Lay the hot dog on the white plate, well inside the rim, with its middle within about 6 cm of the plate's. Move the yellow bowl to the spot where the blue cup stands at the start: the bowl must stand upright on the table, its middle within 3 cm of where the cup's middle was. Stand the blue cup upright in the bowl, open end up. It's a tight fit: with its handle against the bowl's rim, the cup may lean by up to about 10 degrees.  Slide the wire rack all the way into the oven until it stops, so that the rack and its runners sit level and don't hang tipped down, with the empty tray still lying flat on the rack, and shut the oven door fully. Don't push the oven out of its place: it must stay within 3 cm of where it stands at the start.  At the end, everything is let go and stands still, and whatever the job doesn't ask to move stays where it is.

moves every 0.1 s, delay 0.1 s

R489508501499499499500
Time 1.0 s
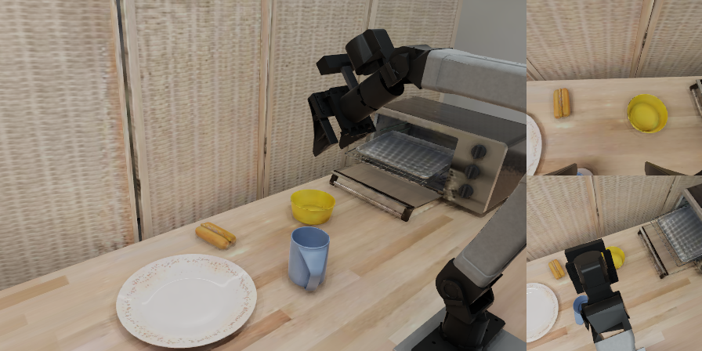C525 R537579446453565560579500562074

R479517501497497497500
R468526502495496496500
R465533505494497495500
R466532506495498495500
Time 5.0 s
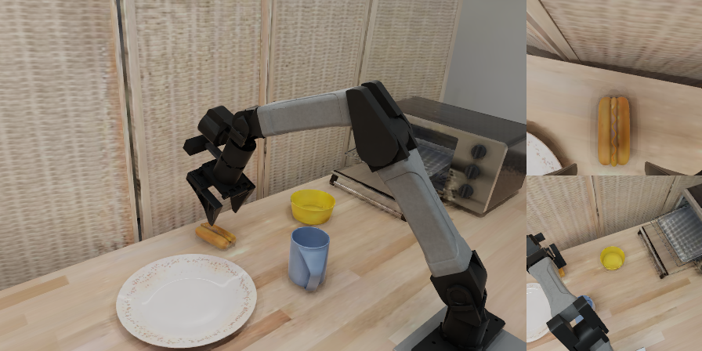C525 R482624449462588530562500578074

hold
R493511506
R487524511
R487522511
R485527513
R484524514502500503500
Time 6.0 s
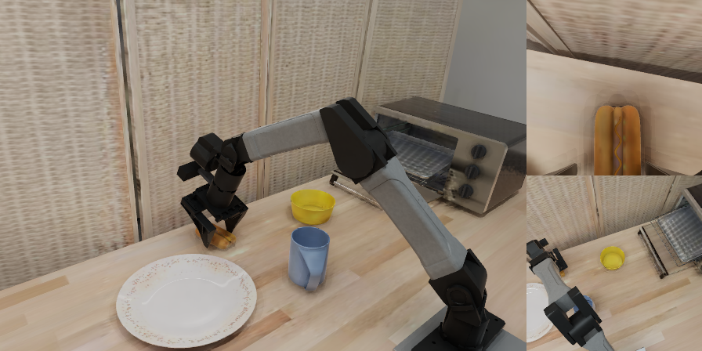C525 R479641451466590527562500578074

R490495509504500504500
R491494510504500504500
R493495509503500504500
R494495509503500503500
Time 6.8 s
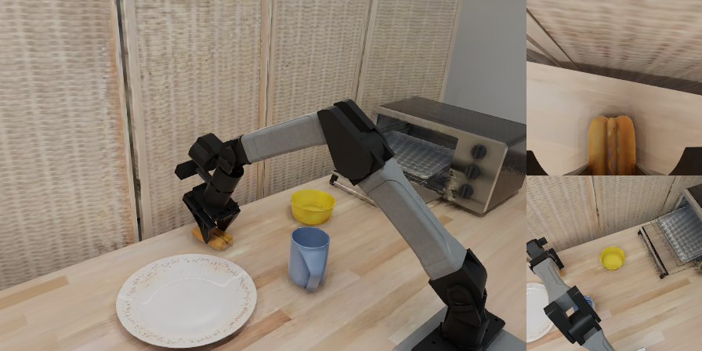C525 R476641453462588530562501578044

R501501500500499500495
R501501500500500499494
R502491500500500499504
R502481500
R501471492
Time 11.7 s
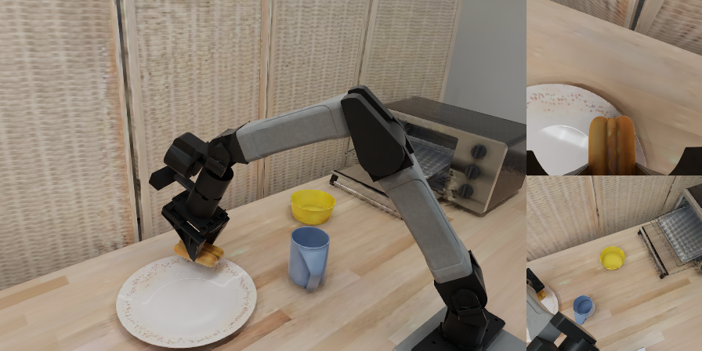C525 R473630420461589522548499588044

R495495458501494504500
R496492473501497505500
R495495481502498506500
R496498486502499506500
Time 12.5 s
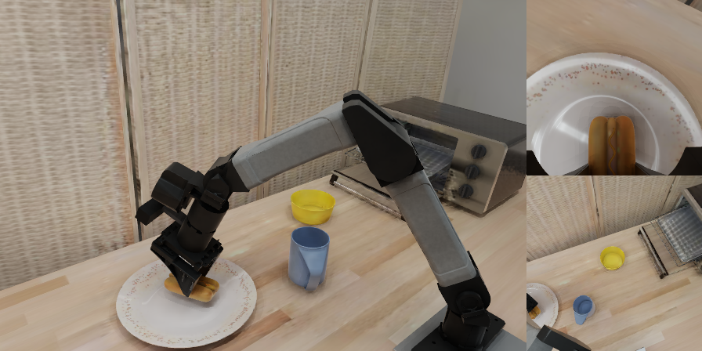C525 R472636403459589518539499592044

R497500497501500504500
R499502499501501503500
R500504498
R500505498
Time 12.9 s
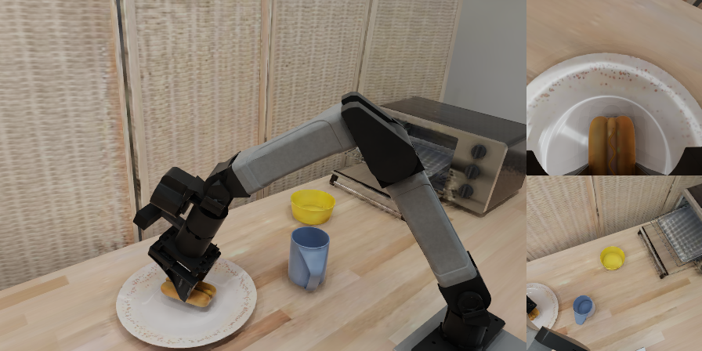C525 R471637402457588518539499592044

R501508497
R501506497
R501505498
R502504498
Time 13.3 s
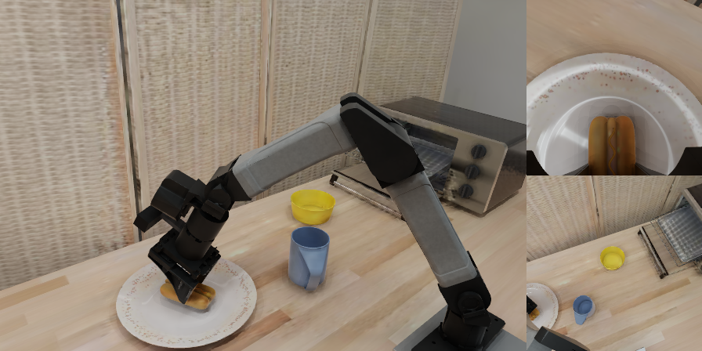C525 R471638401456588519539500592044

R503504498
R504505498
R504504498
R503502498
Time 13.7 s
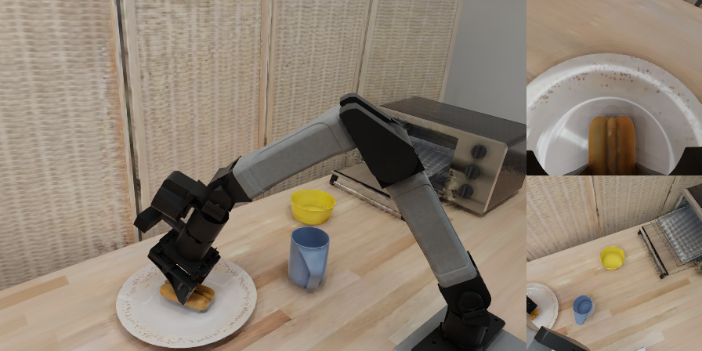C525 R471639401456588519539500592044

R500499499500500501522
R499498500500500501522
R499498500500500501515
R500497500
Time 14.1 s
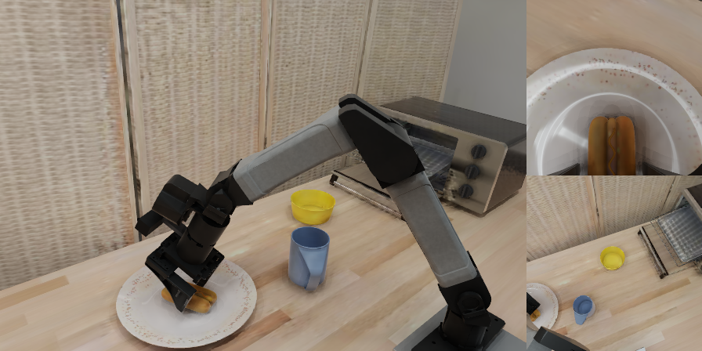C525 R472640401456588519539499592067

R500497500
R500497500
R500497500
R499497500
R500497500
R499497500
R499497500
R499497500
R499497500
R499497500
R500498500
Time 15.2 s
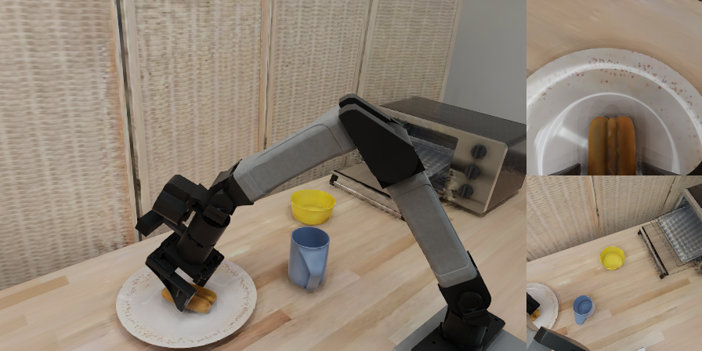C525 R472640401456588519539500592066

hold
hold
hold
hold
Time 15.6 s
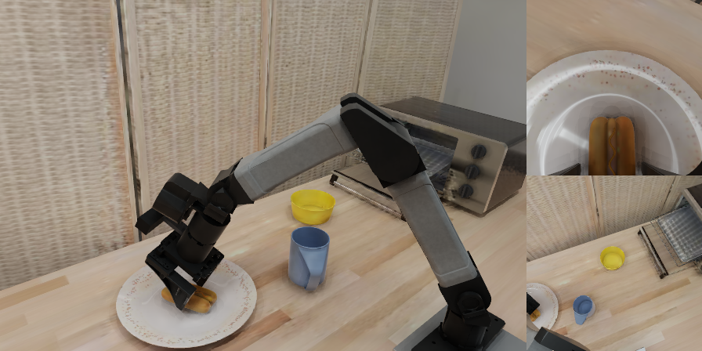C525 R471639401455587519539500592066

hold
R503487498
R507474497
R513454496
R517439496
R526435503499501499500
R535437509499503498500
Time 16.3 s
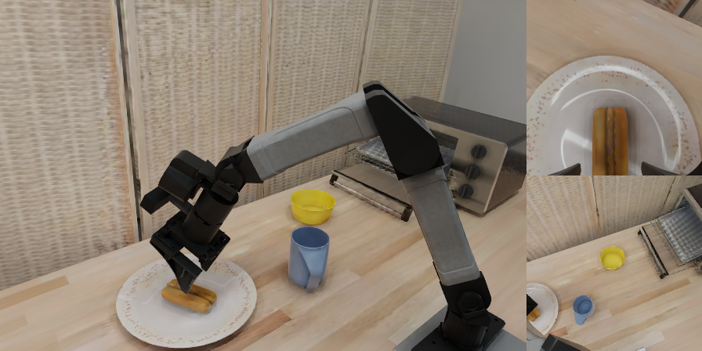C525 R474626400454587520539500592066

R548449516498504495492
R556458522498505493492
R556473523497505492494
R554486519497503491500
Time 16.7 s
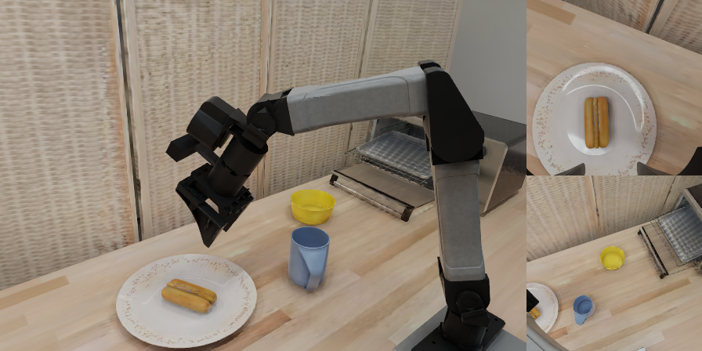C525 R485606406453585523545501589057

R552497514497502491500
R538505507497500491500
R537507508497499492496
R537506511497500494500
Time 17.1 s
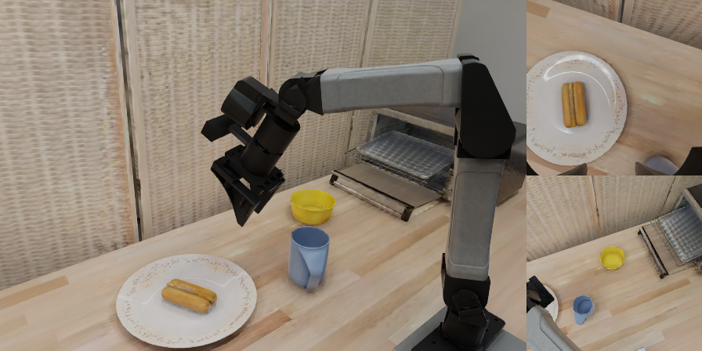C525 R499601412457587524550501587052

R545506515497501494500
R535504512498500495500
R533505511498500496496
R534508511498499496500
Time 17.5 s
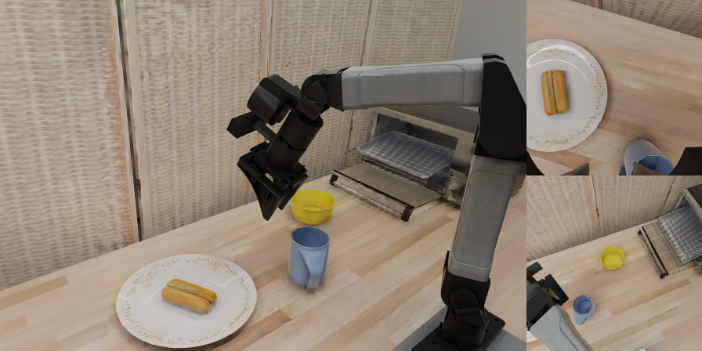C525 R510601417460588525554500584047

R541511513497500495500
R531508512498500496500
R530509512498500497496
R529511510498499497500
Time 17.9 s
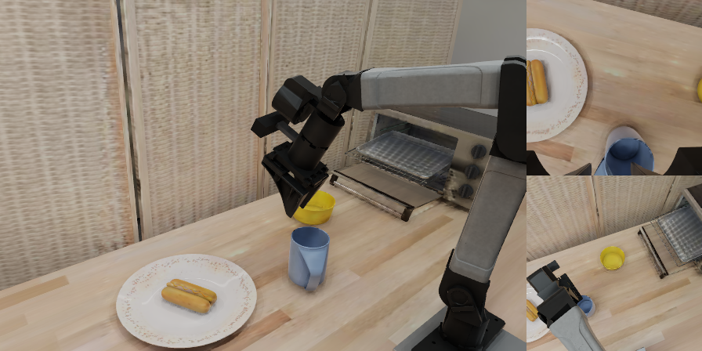C525 R521602422463589526557500582043

R531513510497499497500
R527510512498499497500
R516507507499497498500
R512508504499497499500
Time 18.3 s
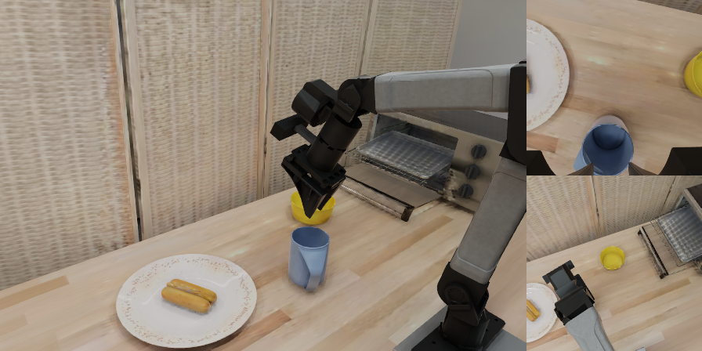C525 R530605425466590526560500580038

R511508503499497499500
R512508506
R509506507
R507506506499498499500
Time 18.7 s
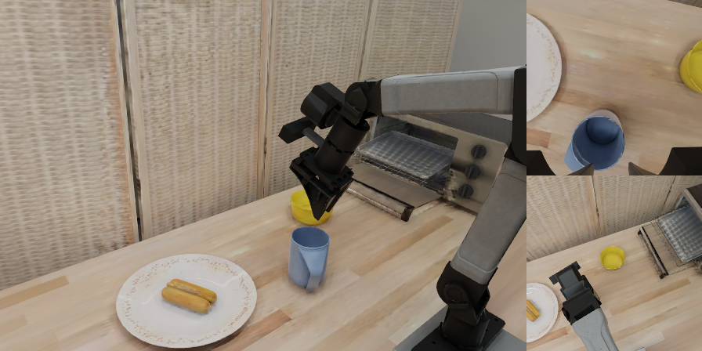C525 R534606426467591525560500580038

R506506505
R507506505
R508507505
R505505504
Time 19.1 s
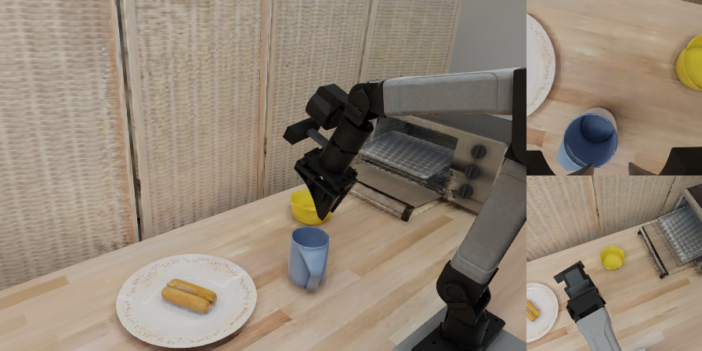C525 R537607427467591525560500580038

R502504502
R499503501
R499503501
R499503501
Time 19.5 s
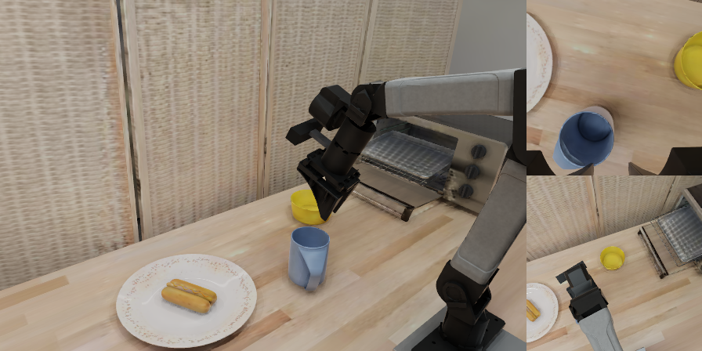C525 R538607428467591525560500580038

R500503501
R500503501
R500503501
R500503501
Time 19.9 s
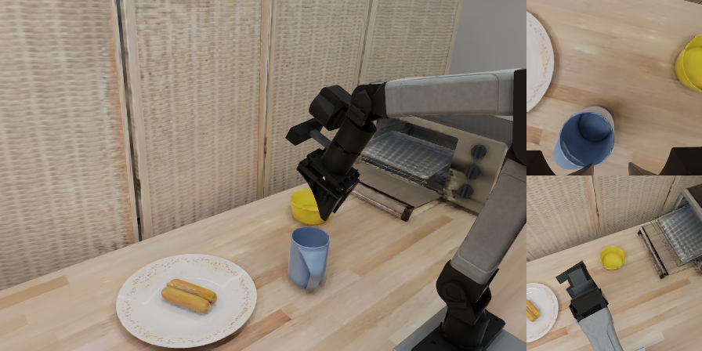C525 R538607428466591524559500581038

R500502501
R500502501
R500502500
R500502500
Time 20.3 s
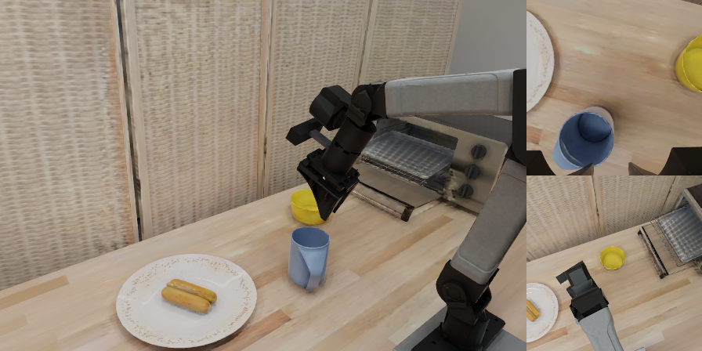C525 R538608428466591524558500581038

hold
hold
hold
R496512503
R491523505
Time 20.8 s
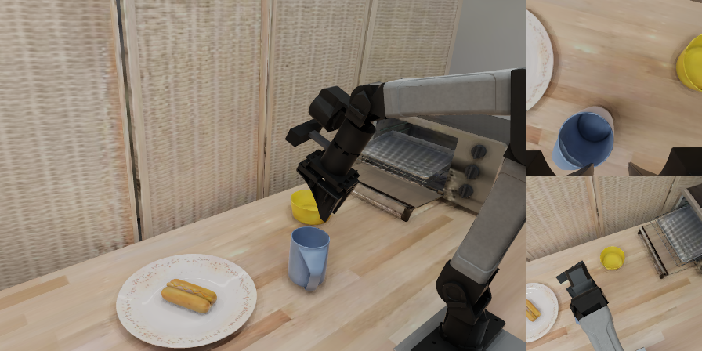C525 R538608428466591524558500581038

R490533506
R489534507
R489527508502502502500
R488520509503502503500
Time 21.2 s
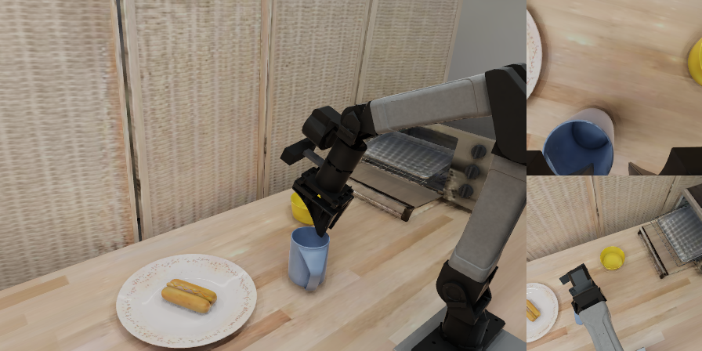C525 R537619429469593521558501581038

R489510507503502503500
R492503505503501503500
R494499503503501502500
R496499501
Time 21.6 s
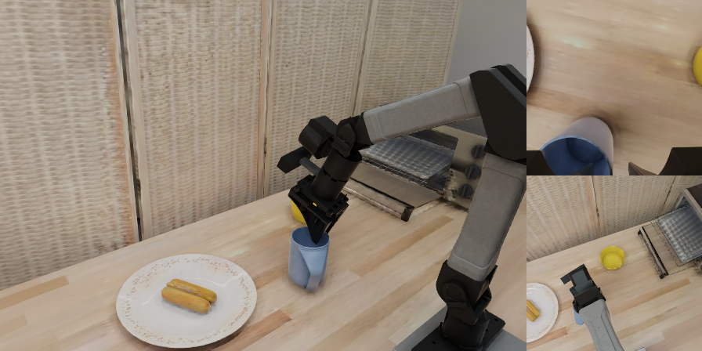C525 R535623431468592522559501581038

R497499500
R498499499
R499499499500501500462
R500499500500501500462
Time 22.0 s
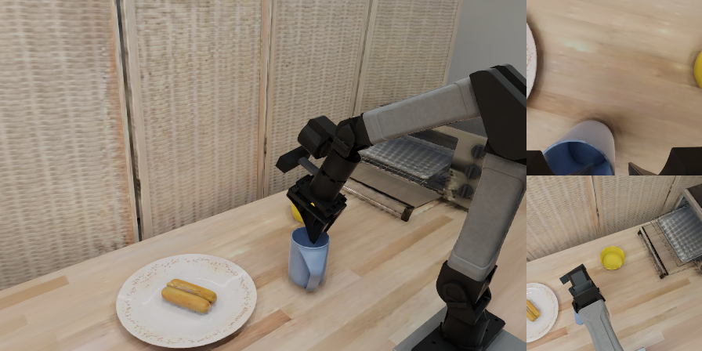C525 R534623431467591523558501581031

R501499501500501500476
hold
hold
hold
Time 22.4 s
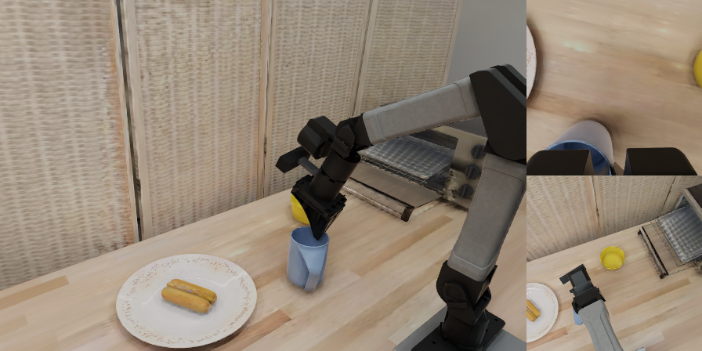C525 R534623431467591523559501581003

R500487500
R500475500
R489468508
R477465517
R476474517
R474491516
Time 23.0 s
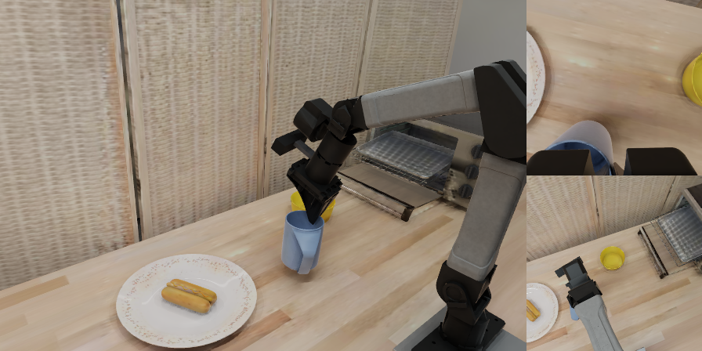C525 R529614435465590525559500581003

R475502514497500497497
R472504516497500497497
R467502520
R465499522
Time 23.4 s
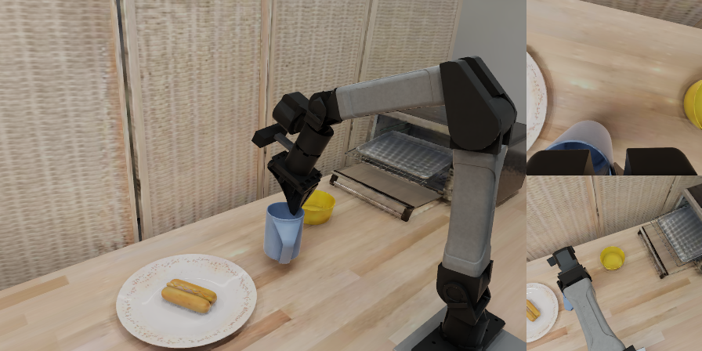C525 R520614441466591524559501581003

R466499523
R470505519
R477509514
R483512510
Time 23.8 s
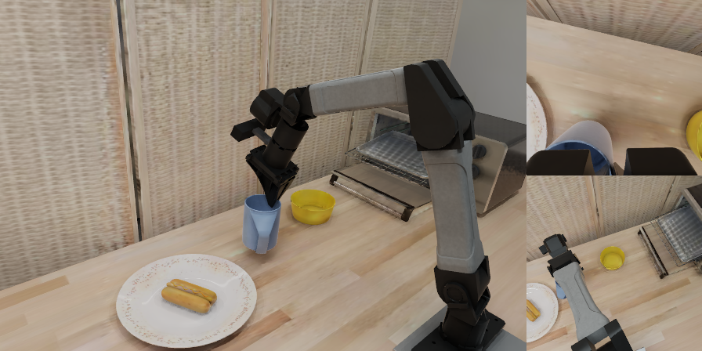C525 R509615448465590525559501581003

R485511508
R489506506
R492506504
R495507502
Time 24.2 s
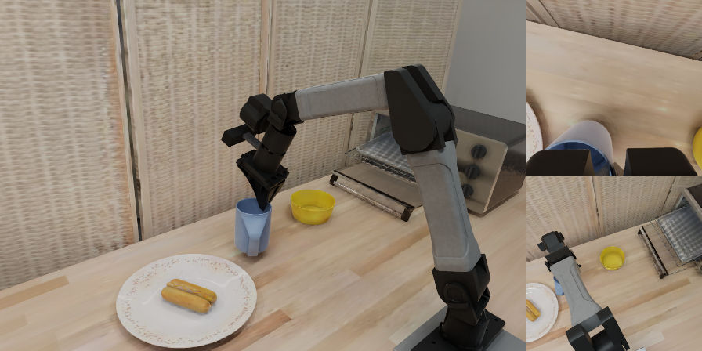C525 R505618451467591524559501580003

R496509501
R495511502
R495513502
R496515501
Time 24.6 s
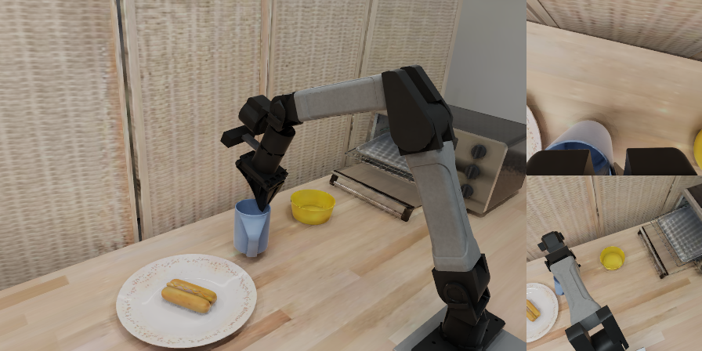C525 R504619451466591524559501580003

R497515500
R497512500
R496509500
R496507500
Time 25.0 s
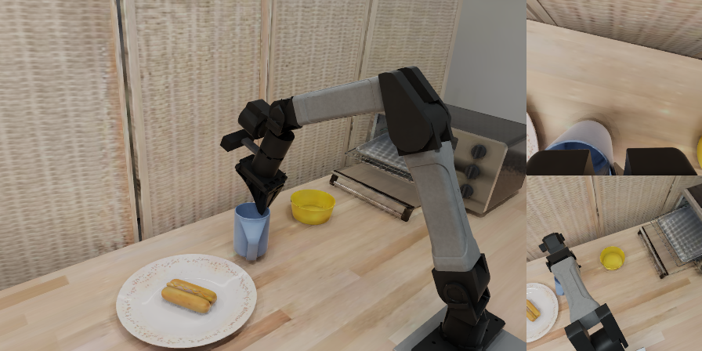C525 R504622451467591524560501580003

R497507500
R498507500
R498507500
R498506500
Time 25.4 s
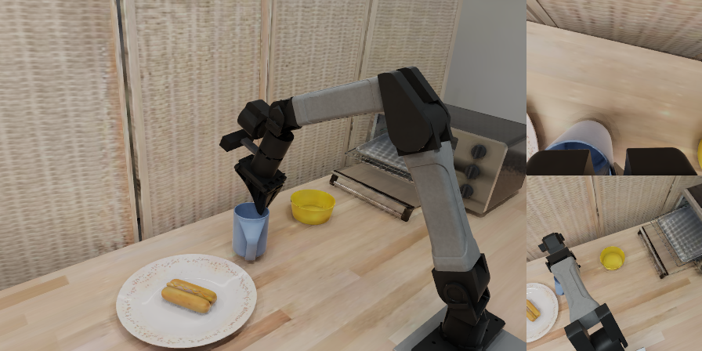C525 R504622452466591524559501580003

R499504499
hold
hold
hold
